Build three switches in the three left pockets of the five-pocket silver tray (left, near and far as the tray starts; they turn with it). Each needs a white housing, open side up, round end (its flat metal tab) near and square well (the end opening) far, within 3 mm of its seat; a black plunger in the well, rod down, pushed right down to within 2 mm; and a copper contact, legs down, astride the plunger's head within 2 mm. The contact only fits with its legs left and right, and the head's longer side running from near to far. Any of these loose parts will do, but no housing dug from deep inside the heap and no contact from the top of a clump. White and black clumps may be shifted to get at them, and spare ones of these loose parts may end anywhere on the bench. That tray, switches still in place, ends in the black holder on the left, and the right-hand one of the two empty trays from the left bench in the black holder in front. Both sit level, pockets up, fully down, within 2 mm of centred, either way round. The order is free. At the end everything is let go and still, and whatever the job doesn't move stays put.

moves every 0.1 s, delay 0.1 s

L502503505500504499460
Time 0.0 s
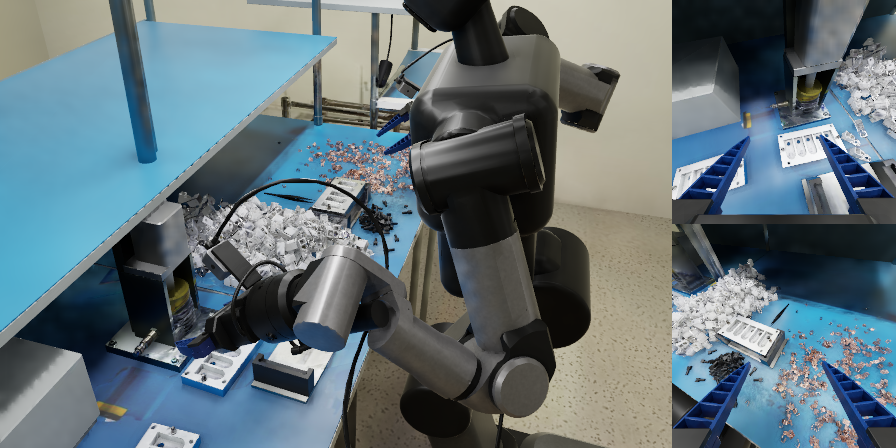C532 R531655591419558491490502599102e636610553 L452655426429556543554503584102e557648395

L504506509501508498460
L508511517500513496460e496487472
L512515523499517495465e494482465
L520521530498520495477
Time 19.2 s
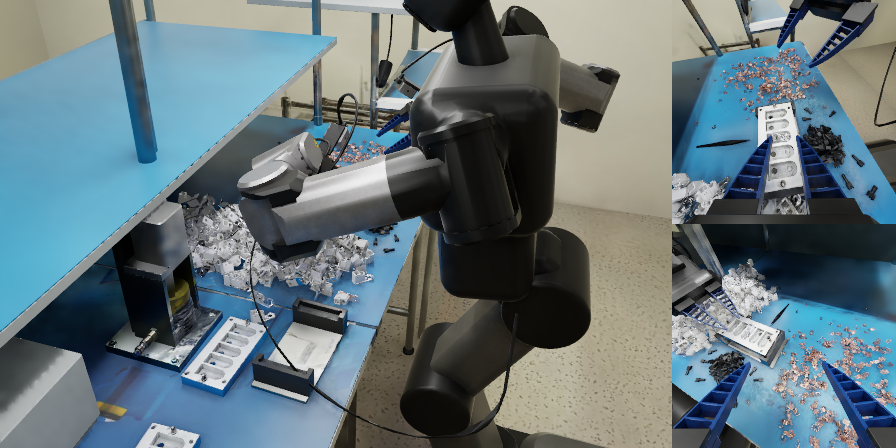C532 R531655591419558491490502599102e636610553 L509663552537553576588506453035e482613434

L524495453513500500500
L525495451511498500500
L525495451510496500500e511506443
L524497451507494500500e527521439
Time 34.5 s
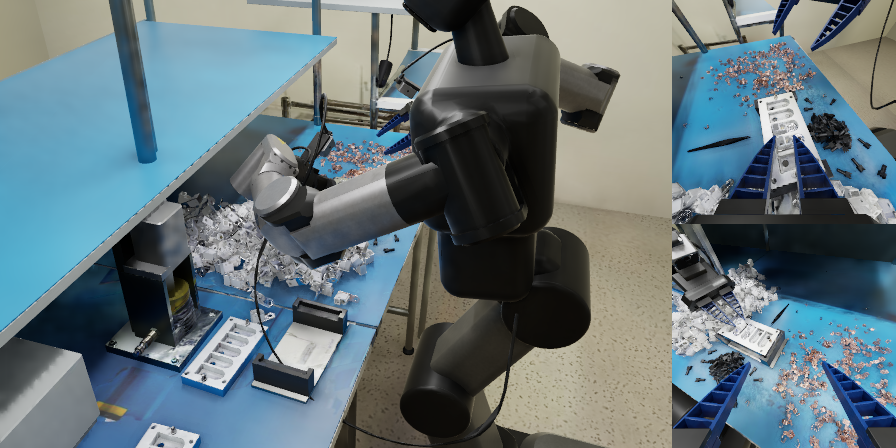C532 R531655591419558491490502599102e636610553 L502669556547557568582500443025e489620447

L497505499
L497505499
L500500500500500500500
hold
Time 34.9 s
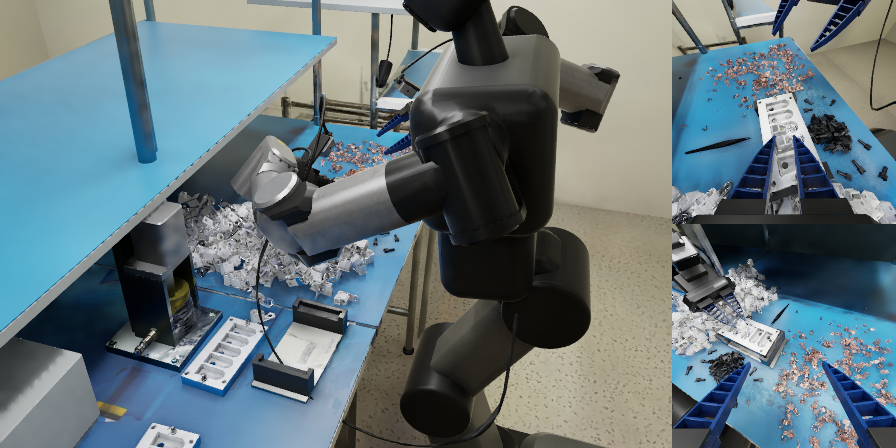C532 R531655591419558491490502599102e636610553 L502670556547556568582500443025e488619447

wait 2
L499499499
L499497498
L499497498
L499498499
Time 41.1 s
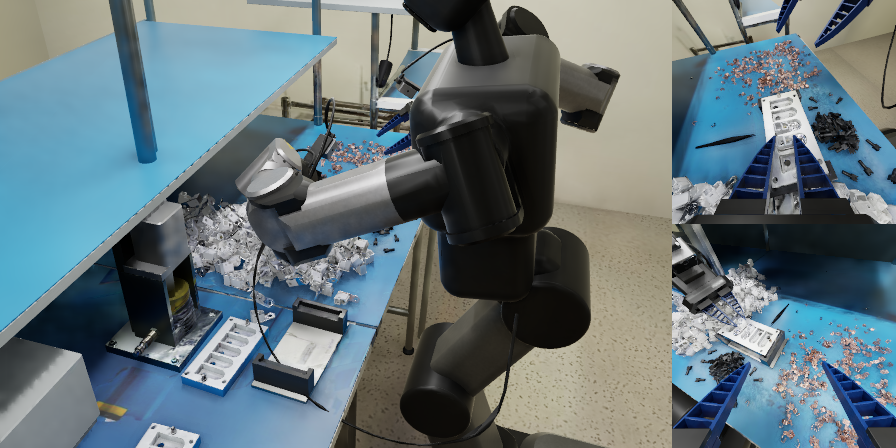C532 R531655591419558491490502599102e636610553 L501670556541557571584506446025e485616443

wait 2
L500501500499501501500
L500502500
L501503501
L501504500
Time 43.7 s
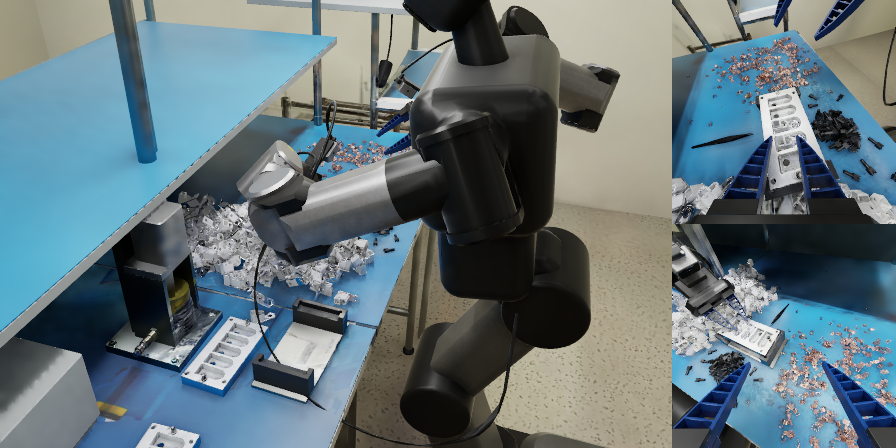C532 R531655591419558491490502599102e636610553 L501672556541558570584506446035e486616444

L500492500
L500490500
L499488500
L499486500
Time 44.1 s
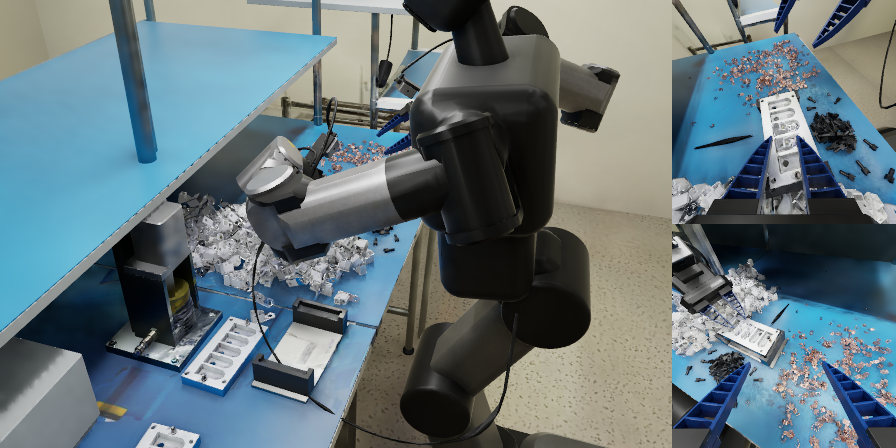C532 R531655591419558491490502599102e636610553 L501669556541558570584506446035e484615443

L491486490501497499500
L484488479502495497500
L474487467503491495500
L471484460503488494500
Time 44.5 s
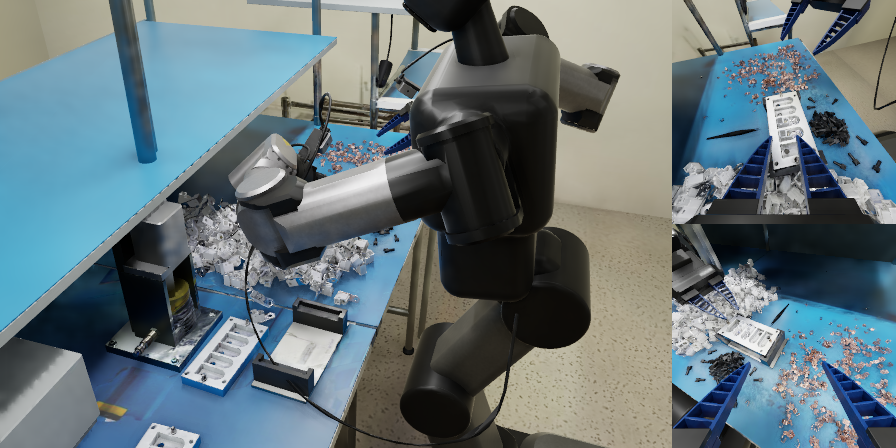C532 R531655591419558491490502599102e636610553 L497664550539556573587504450035e482612434

L467484454502485495500
L468484451502484496500
L468487449501483497500
L468490448499483497500
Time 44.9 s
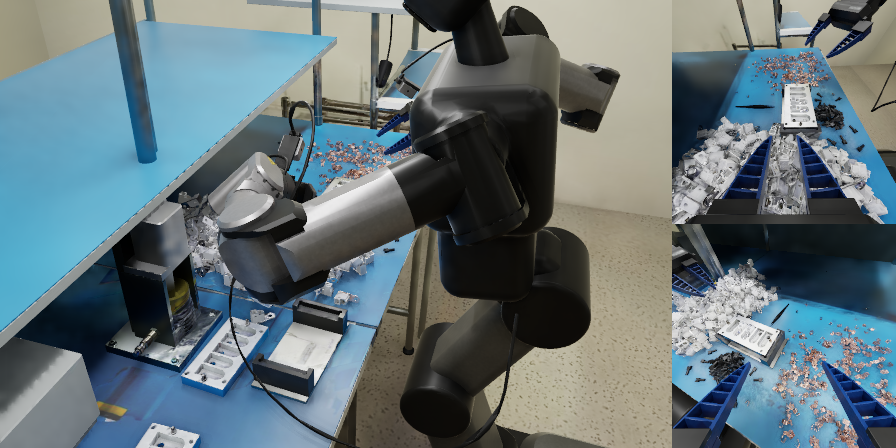C532 R531655591419558491490502599102e636610553 L484657531526551582596499471035e480609411

L471497446496483498500
L472504444494482498500
L479513443492484500500
L483519443491486501500
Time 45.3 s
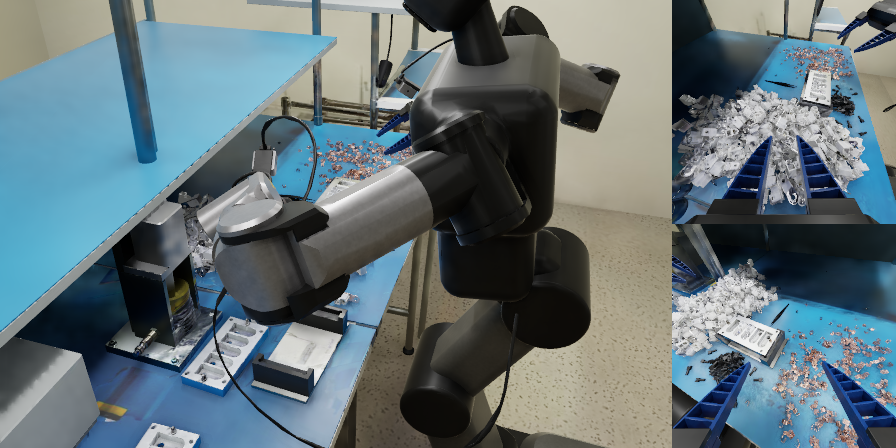C532 R531655591419558491490502599102e636610553 L471657508505555583600494497035e485598390

L490523443490488501500
L493526443489488501500
L498528447489491500500
L501527451489492500500
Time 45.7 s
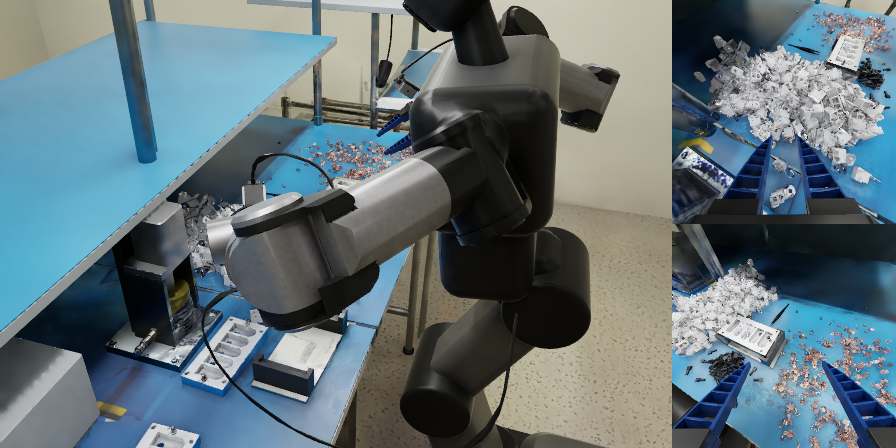C532 R531655591419558491490502599102e636610553 L466667485490567574599497516035e491589378

L501523459491493500500
L501518467493495500500
L500512476495496500500
L501508483497497500500
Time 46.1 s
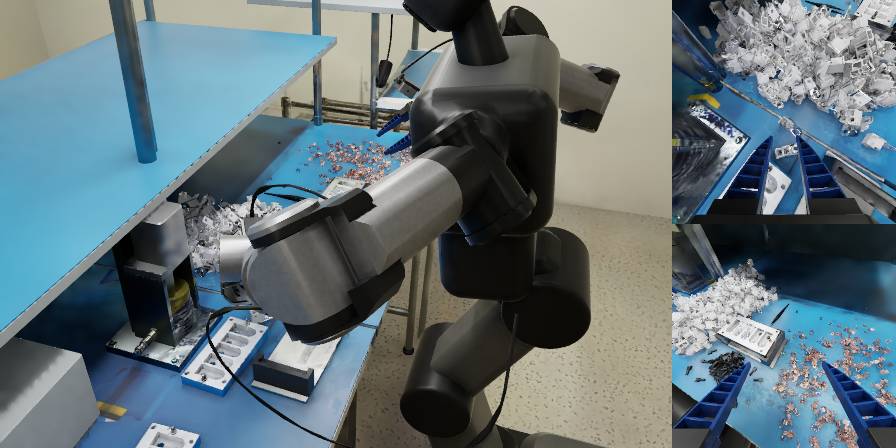C532 R531655591419558491490502599102e636610553 L466676469484575564597499526035e497588372

L500503492
L500501498
hold
hold
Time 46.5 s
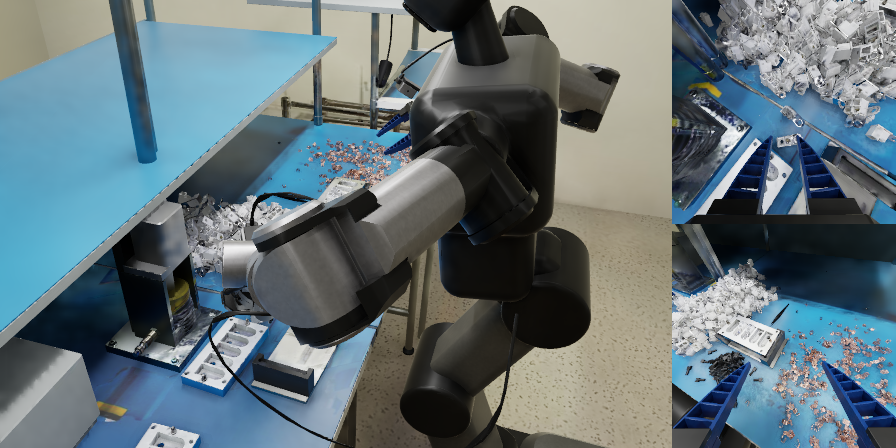C532 R531655591419558491490502599102e636610553 L467678466483577562596500528035e498588371

L499501500
L499502500
L500504500
L500503501
L500503501
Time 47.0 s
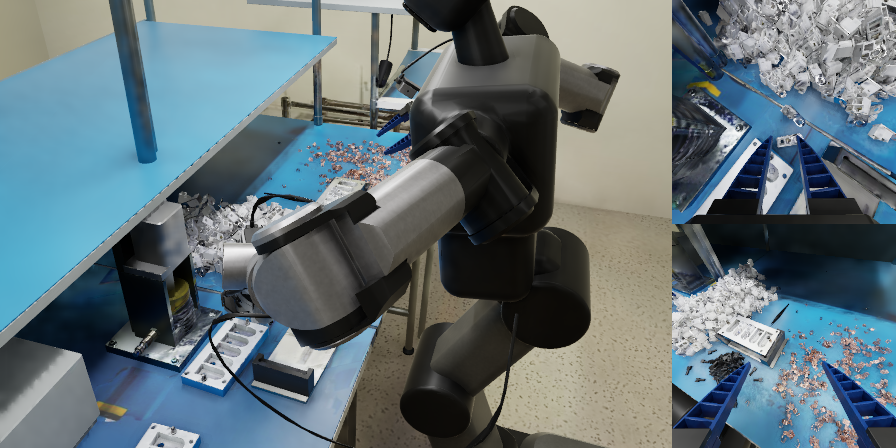C532 R531655591419558491490502599102e636610553 L467679466483577562596500528035e498588371

L499503501
L499504500
L499504500
L500504500
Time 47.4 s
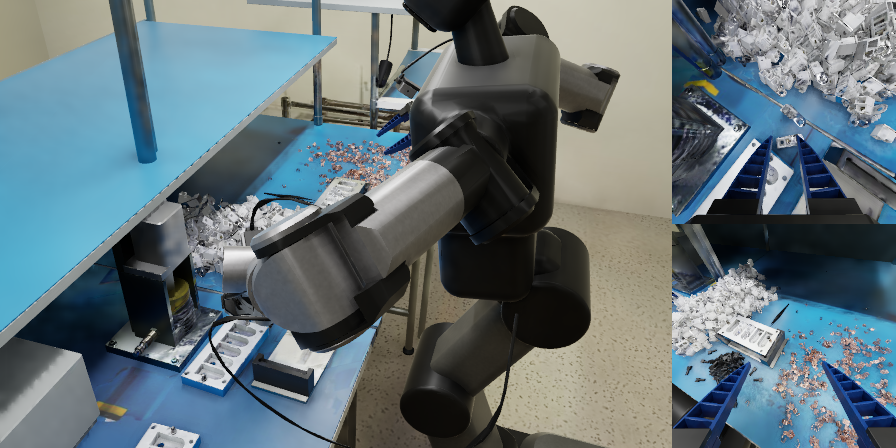C532 R531655591419558491490502599102e636610553 L466680466482577562596500528035e498590371

L500504501
L500504501500499500500
L499503501
L500502500
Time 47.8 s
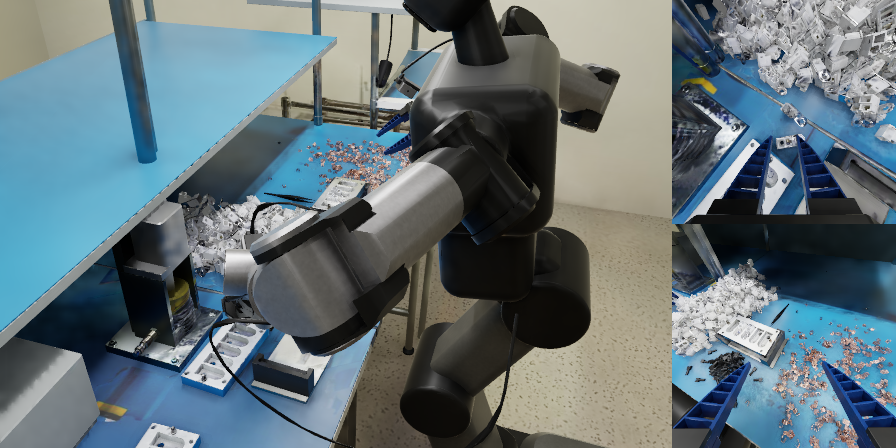C532 R531655591419558491490502599102e636610553 L467682466482577562596500528035e498591371

L499502500
L499501500500495500500
L499500500500490500500
L502499501500494501494
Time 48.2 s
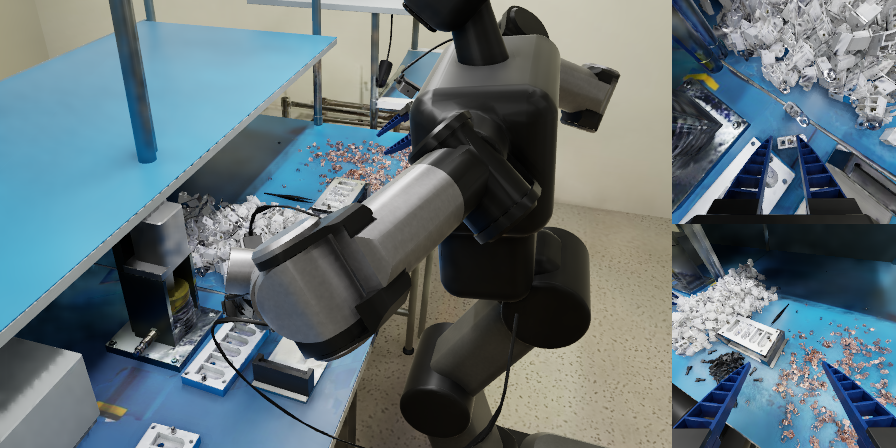C532 R531655591419558491490502599102e636610553 L466683465479577560594500534035e498593371

L502499501501499500494
L501500501500500500488
L499500499500500500488
L500499501500500500488
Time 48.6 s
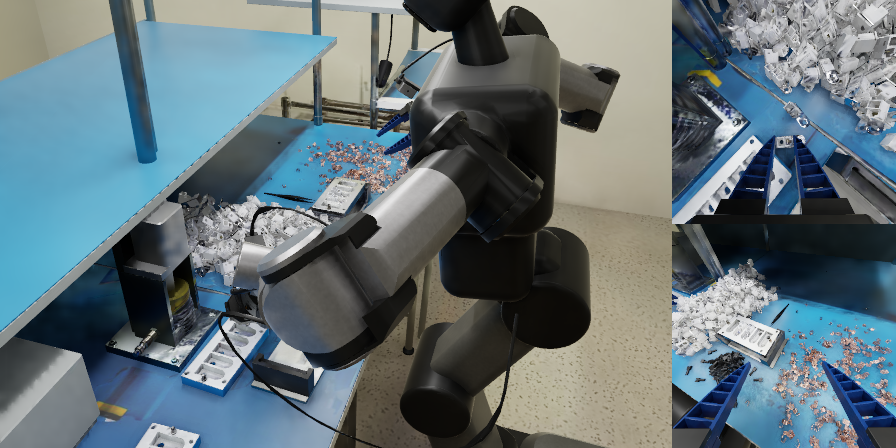C532 R531655591419558491490502599102e636610553 L466683466477577560593500537025e500595370

L499500500500500500488
L500499501500500500494
L499499500500500500494
L499499500500500501494
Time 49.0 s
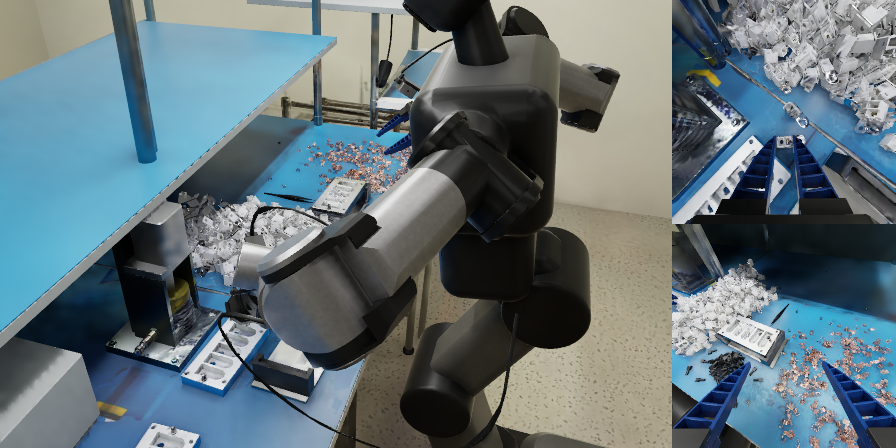C532 R531655591419558491490502599102e636610553 L467683466477577560593500537024e500595370

L499499500500500501504
hold
hold
hold
